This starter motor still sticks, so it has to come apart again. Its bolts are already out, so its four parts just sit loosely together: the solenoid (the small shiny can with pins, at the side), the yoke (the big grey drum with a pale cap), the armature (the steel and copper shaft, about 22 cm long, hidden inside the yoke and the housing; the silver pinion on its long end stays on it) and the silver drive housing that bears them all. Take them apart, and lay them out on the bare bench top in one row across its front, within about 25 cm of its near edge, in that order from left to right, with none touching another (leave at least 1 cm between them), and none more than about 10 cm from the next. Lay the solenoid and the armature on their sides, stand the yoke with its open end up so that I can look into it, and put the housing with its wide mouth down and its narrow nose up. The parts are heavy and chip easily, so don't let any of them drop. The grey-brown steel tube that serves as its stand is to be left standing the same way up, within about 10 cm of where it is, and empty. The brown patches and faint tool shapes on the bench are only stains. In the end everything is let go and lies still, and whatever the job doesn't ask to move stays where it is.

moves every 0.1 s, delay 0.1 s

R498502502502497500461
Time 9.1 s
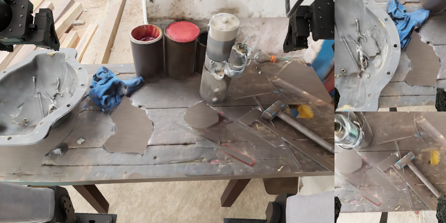C551 R569566343497589545600503500094 L434565346503589546600498497094

R495505505505495501461
R491509510510490502480
R486507515516485502500
R483502518522482502500
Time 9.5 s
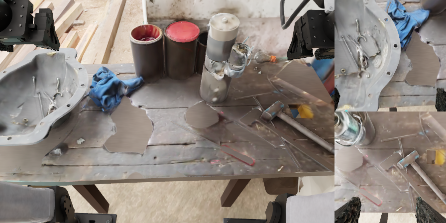C551 R568572344493590544600505505055 L434565346503589546600498497094

R482497522525480503500
R483496524527480503500
R483496526527479503500
R483496525527479503500
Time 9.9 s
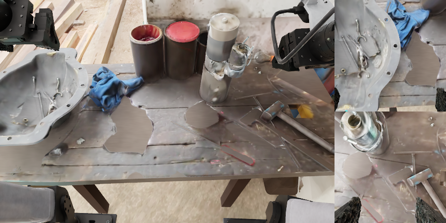C551 R563579348481582554597508523055 L434565346503589546600498497094

R482493526528479503500
R482492525529479502500
R482490523528480502500
R487485518524484501500
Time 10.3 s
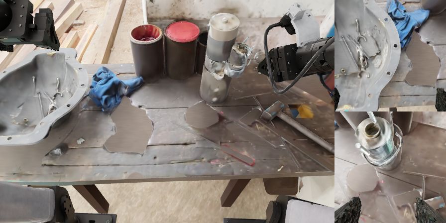C551 R558585353466571562591507541055 L434565346503589546600498497094

R489482516522486501500
R490483514520487501500
R491488512518488501500
R492490510515489501500
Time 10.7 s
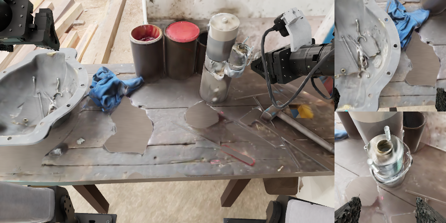C551 R555586357457560567585502552055 L434565346503589546600498497094

R494491509513491501500
R494492509512492501500
R494496508511492502500
R494498508510492502500
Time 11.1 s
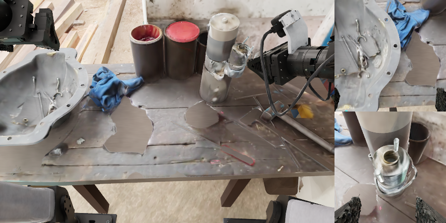C551 R553586359452554569581498558055 L434565346503589546600498497094

R496496506508494501500
R498493505507496501500
R499492503506497500500
R499493502505497501500
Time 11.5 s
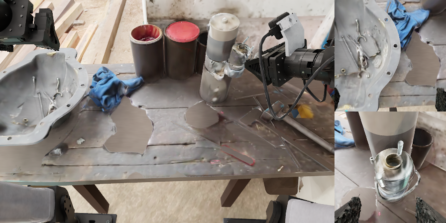C551 R552586360449550570579496561055 L434565346503589546600498497094

R499495501504498501500
R500495501503498501500
R500496501503498500500
R500497501
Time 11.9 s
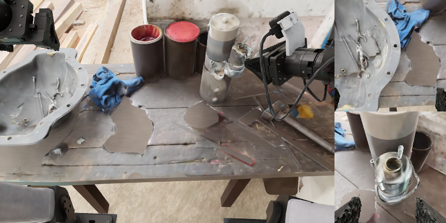C551 R552586361447548570578495562055 L434565346503589546600498497094

R500498501
hold
hold
hold
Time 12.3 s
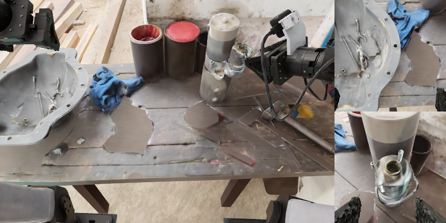C551 R552585361447547570577493563055 L434565346503589546600498497094

hold
R496504506
R493507513500501501500
R486512523501501501500
R481517531502501501500
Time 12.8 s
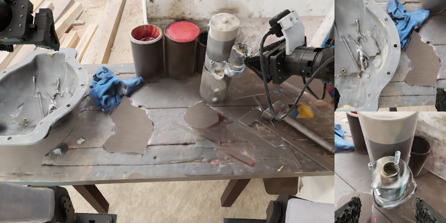C551 R551586363446546570577493564055 L434565346503589546600498497094

R486512525502503501500
R491507523502504501500
R493503521503505500500
R494501517502504500500
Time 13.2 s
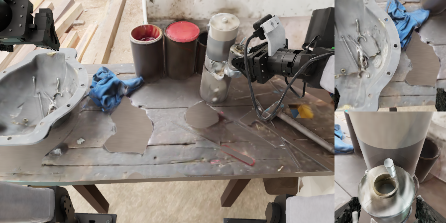C551 R546591369444545570576493565055 L434565346503589546600498497094

R497501512501504500500
R500499506500504500500
R500499504500503500500
R500500503499503500500
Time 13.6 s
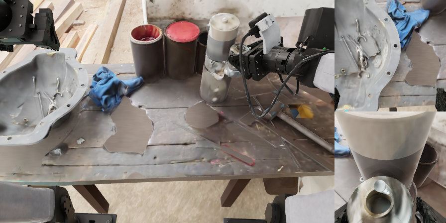C551 R545591372445544571576491564055 L434565346503589546600498497094

R500500503499503500500
R500500503499503500500
R500500502
R501499502500501500460
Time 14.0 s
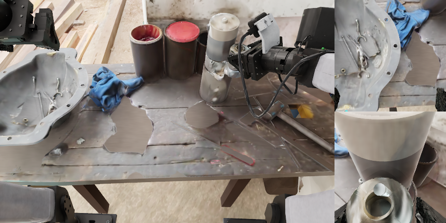C551 R545591373446544572577492563055 L434565346503589546600498497094

R501499501500501500460
R501500501500501500460
R501500501500500500460
R501499500500500500460
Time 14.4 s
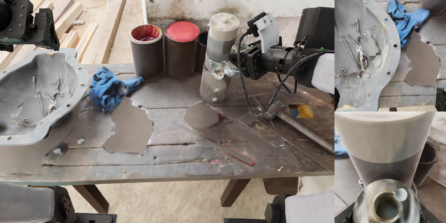C551 R545591373446544572577492563045 L434565346503589546600498497094

R500490502504499500490
R500480504508499499490
R501473503509499499490
R501466501510499499490
R503456496509499499490
R504445491509499499490
R506438483506501499490
R506433477506502499490
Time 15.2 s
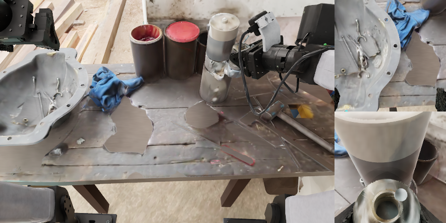C551 R546590372447547571578495562045 L434565346503589546600498497094

R503444471501504500490
R500460467496507501490
R495477467489510503490
R491486468485512504490
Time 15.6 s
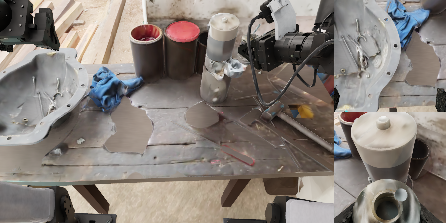C551 R548581365453552571583498556045 L434565346503589546600498497094

R484487471485513505490
R480485474486513505490
R477483477487515505490
R476482481487516505490
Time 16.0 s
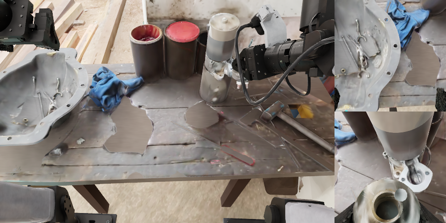C551 R543587356460568562589513544045 L434565346503589546600498497094

R474483484487518505490
R473486486486519505490
R471491490485520505490
R469497493483520505490
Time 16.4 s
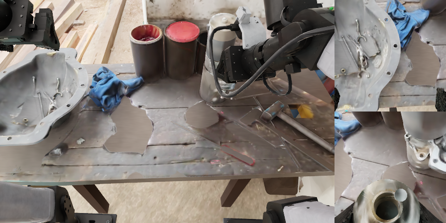C551 R532588350466578552593521529045 L434565346503589546600498497094

R468500494483521506490
R466500494483521506490
R478493497490517505490
R477493498490516505490
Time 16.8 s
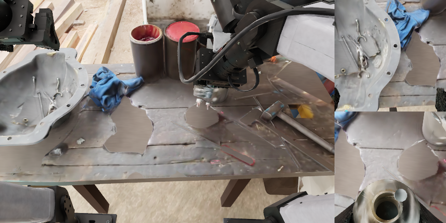C551 R519593348472588539596527509045 L434565346503589546600498497094

R474495497488517505490
R477493499490514504490
R470498496488513505490
R470500494486514505490
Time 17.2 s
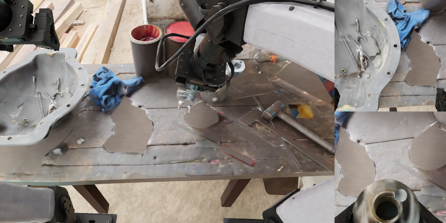C551 R511596348474592530595529492045 L434565346503589546600498497094

R474498494489512504490
R470500493487512504490
R468502491485513505490
R472499492486511505490
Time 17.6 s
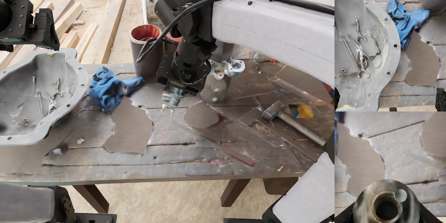C551 R502600348476595521593528477045 L434565346503589546600498497094

R469503490485511506490
R468505487482512505490
R471502487484510505490
R467505486483511505490
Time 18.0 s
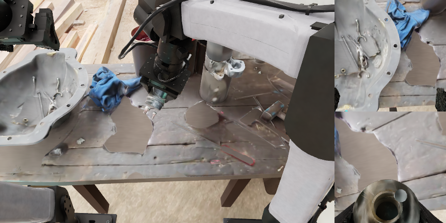C551 R492605348476596512589527463045 L434565346503589546600498497094

R467507484481512506490
R472503485483510505490
R469506484481511505490
R468508483479511505490
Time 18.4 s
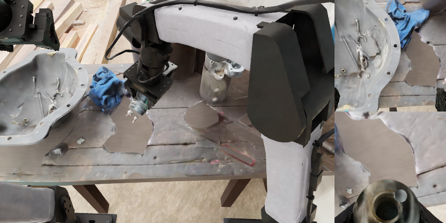C551 R482611348473596502583524450045 L434565346503589546600498497094

R472504484481510505490
R471508481479510505490
R472509478478511505490
R474505480480510505490
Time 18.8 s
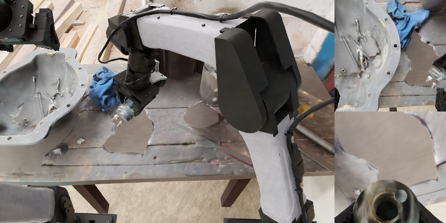C551 R473618348470595492576519438045 L434565346503589546600498497094

R476505479481509505490
R478503480482508505490
R479500482483507506490
R480498484485506506490
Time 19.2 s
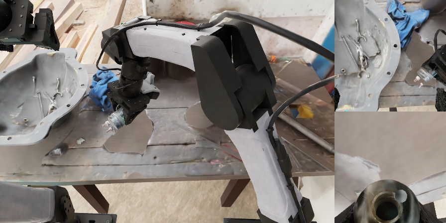C551 R467624346467593482569510429045 L434565346503589546600498497094

R482495485487505506490
R483493486488504506490
R484492486489503506490
R485491487490502505490
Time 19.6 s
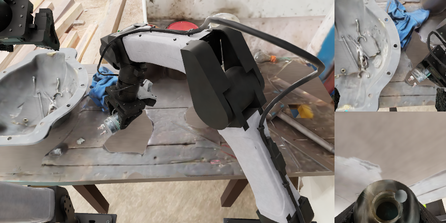C551 R463628345465591477565506424045 L434565346503589546600498497094

R486492486490502505490
R487492486490502505490
R489491486490502505490
R491489487491501504490
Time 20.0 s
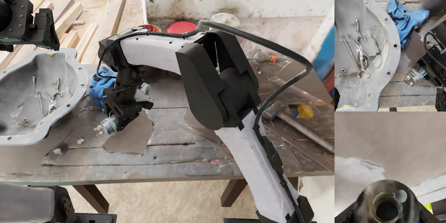C551 R461630344463589475562504422045 L434565346503589546600498497094

R492488487492500504490
R493487487492499504490
R494486487493499504490
R494486487493499504490
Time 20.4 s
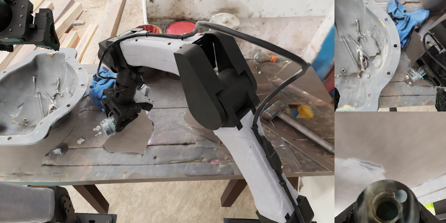C551 R460630344461589474561504421045 L434565346503589546600498497094

R496488487493499503490
R499491488494499501490
R502495491495499500490
R503498494497500499490
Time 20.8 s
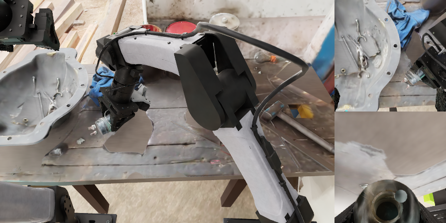C551 R458627342459586471562503421045 L434565346503589546600498497094

R503500497
hold
hold
hold
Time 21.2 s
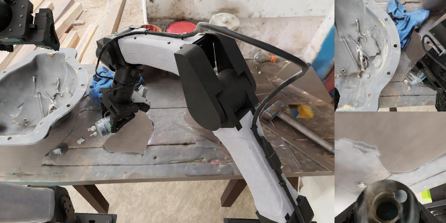C551 R458627341459586469562501421045 L434565346503589546600498497094

R501508500
R501515499
R501522499
R499525500
R496523502
R495520503502500502490
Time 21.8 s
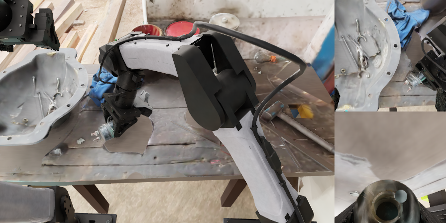C551 R460631340461586467562498421045 L434565346503589546600498497094

R495519503
R496519503
R497520502
R498519502
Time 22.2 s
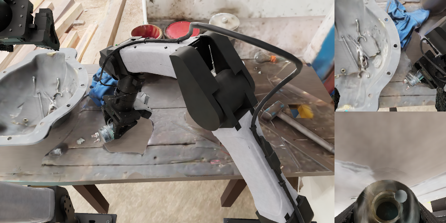C551 R459634340460586468562500421045 L434565346503589546600498497094

R498518501
R498518501
R498515501
R498513501
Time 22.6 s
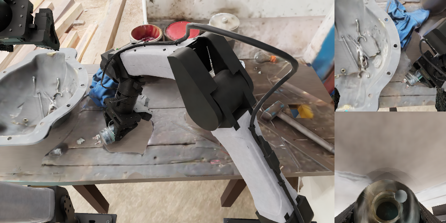C551 R459636340460586468562500421045 L434565346503589546600498497094

R498511501
R498511501
R498511501
R499510501
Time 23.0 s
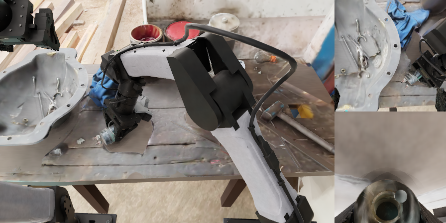C551 R459637340459586469562500421045 L434565346503589546600498497094

R499506500
R500506500
R501506500
R502506500
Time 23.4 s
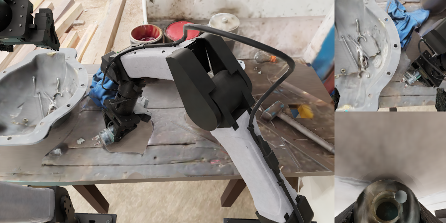C551 R458638340458585469561501421045 L434565346503589546600498497094

R502506500
R503506499
R503506499
R501503500
R500500500500500500490
R500500500500500500521
R500500500500500500521
R501500500500500499519
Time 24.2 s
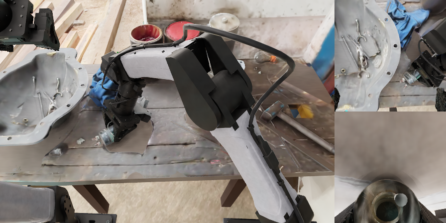C551 R458638340457585469562502421055 L434565346503589546600498497094

R502500500
R503500501
R503500501
R503500501
R503499501
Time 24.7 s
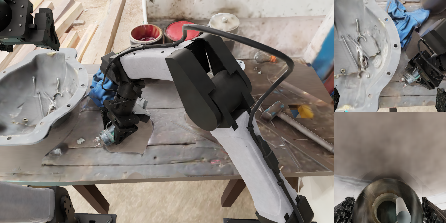C551 R457638340457585468562502421065 L434565346503589546600498497094

R505492503
R507486505
R511473509
R515463511
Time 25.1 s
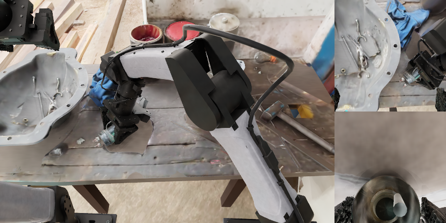C551 R457637340457585468562501421065 L434565346503589546600498497094

R521460513504499497500
R527459515507498495500
R532461514513496491529
R533460513518495489529
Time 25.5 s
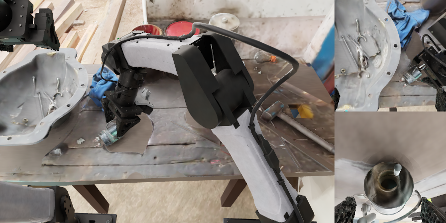C551 R461631343461586468561499421072 L434565346503589546600498497094

R536458513523493487515
R538456514526493487500
R541458513526492485500
R545463511526492483500
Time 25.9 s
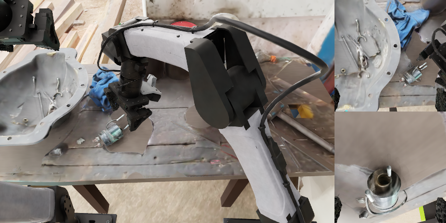C551 R469624347472594482565504424093 L434565346503589546600498497094

R545467509526492482500
R547468509526492482500
R547465511527492483500
R547462515528492483500
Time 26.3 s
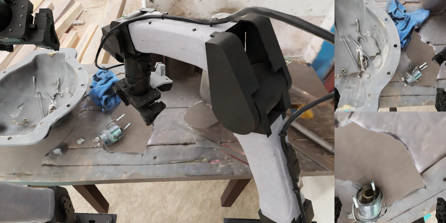C551 R480620347490599499570506429093 L434565346503589546600498497094

R546460518529492484500
R545460520530492484500
R545460520530491484500
R545459521530491484500
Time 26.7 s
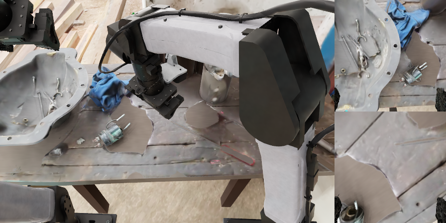C551 R494614348506598518576507435093 L434565346503589546600498497094

R545457522531491484500
R545456523531492484500
R545454524532492484500
R544453525532492484500
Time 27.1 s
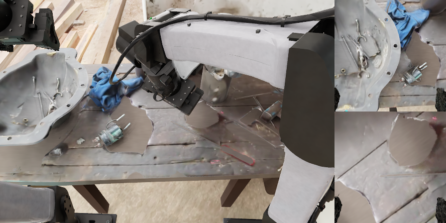C551 R507608350519590538582507443093 L434565346503589546600498497094

R543451526532493484500
R542449527532494484500
R541447529532495484500
R541446530532495483500
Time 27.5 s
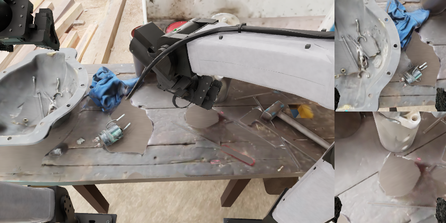C551 R517602353527577558588505453093 L434565346503589546600498497094

R536444531533495483500
R533442532533496483500
R525439536534496483500
R519435538534497484500
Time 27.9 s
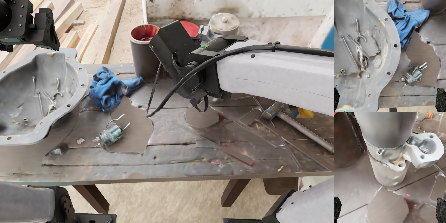C551 R527595360531558575592499462093 L434565346503589546600498497094

R512437534531498487500
R509439529528500490500
R509447518522502495500
R511459510517504498500
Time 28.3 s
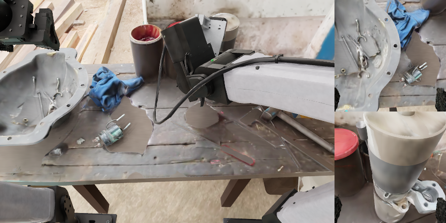C551 R527587369531538587595494469093 L434565346503589546600498497094

R512470504512505499500
R513475501510505500500
R513478500509505500500
R513479500509505501500
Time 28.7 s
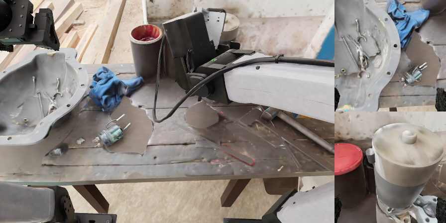C551 R527583371531532589595493469093 L434565346503589546600498497094

R511480500508505502500
R508482499507503503500
R504485499506502503500
R502491499503500502500
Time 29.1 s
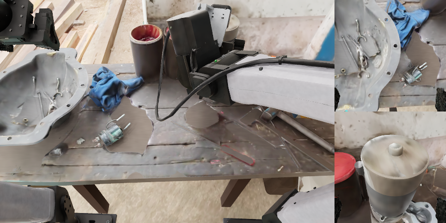C551 R530579371535527590594495465093 L434565346503589546600498497094

hold
R499503500
R499504500
R499504500
R498503500
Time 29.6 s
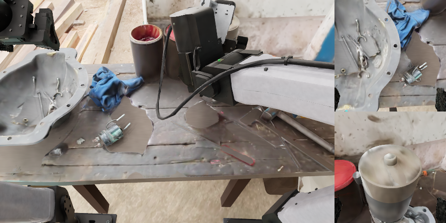C551 R530577371535525590593497464093 L434565346503589546600498497094

R498502500
R498502500
R498502500
R498502500
R499502500
hold
